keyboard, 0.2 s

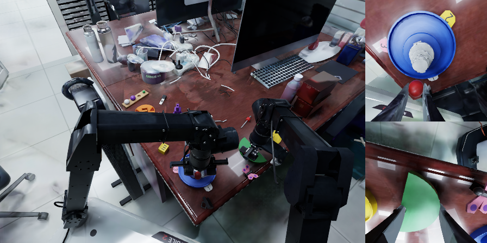R 261 634 394, 0 100 0, -68 0 -73, 55. L 52 587 283, 0 100 3, 100 0 4, 25. Camera 654, 0 75 66, 100 0 0

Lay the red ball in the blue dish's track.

R> x41 L> d1 f18 s2 x25
